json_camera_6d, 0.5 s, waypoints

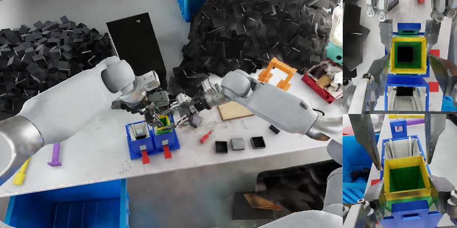R -33 34 875, -83 44 34, -25 -84 48, 50. L -39 20 844, 36 38 85, 24 84 -48, 51. Camera 941, 0 -49 -87
{"right": {"position": [-0.033, 0.034, 0.875], "rotation": [-0.500, -0.314, -0.807, -0.246, -0.842, 0.480], "gripper": 0.050}, "left": {"position": [-0.039, 0.020, 0.844], "rotation": [0.901, -0.380, -0.210, 0.244, 0.844, -0.478], "gripper": 0.051}}

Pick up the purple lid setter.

{"right": {"position": [-0.033, 0.015, 0.840], "rotation": [-0.502, -0.315, -0.805, -0.244, -0.842, 0.481], "gripper": 0.036}, "left": {"position": [-0.066, 0.005, 0.800], "rotation": [0.879, -0.429, -0.210, 0.301, 0.839, -0.454], "gripper": 0.052}}
